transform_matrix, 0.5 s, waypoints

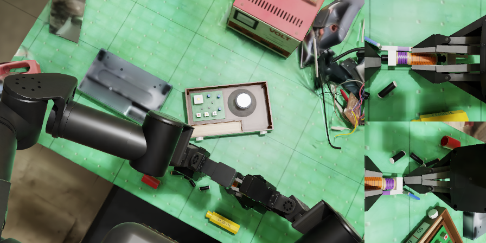R 269 -74 25, 0 71 -71, 100 0 0, 18. L 263 4 18, 1 -37 -93, -100 -1 0, 0. Camera 202 35 1059, 14 8 -99, 48 -88 0
right matrix: -0.003 1.000 -0.004 0.269 0.706 0.005 0.708 -0.074 0.708 0.000 -0.706 0.025; gripper: 0.018
left matrix: 0.009 -1.000 0.008 0.263 -0.929 -0.011 -0.370 0.004 0.370 -0.004 -0.929 0.018; gripper: 0.000

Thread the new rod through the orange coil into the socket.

right matrix: -0.003 1.000 -0.004 0.268 0.706 0.005 0.708 -0.074 0.708 -0.001 -0.706 0.025; gripper: 0.000
left matrix: 0.007 -1.000 0.009 0.264 -0.924 -0.010 -0.382 0.010 0.382 -0.006 -0.924 0.028
